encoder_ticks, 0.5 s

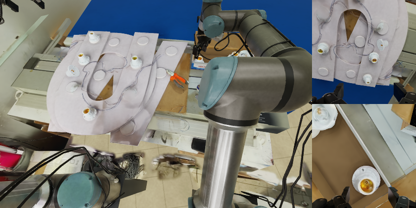R joints 94 -45 61 -106 -90 -52, 764 -96 87, 0 0 -100, -83 56 0, 70. L joints 102 -93 79 -101 -90 -1, 521 526 484, 41 9 -91, -22 98 0, 88. Camera 78 -7 752, 44 15 -89, 17 -98 -8
3116,1535,2748,839,1024,1457,70,3205,991,2944,903,1027,2040,88

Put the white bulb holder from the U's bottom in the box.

3115,1532,2734,856,1024,1457,87,3205,991,2944,903,1027,2040,88
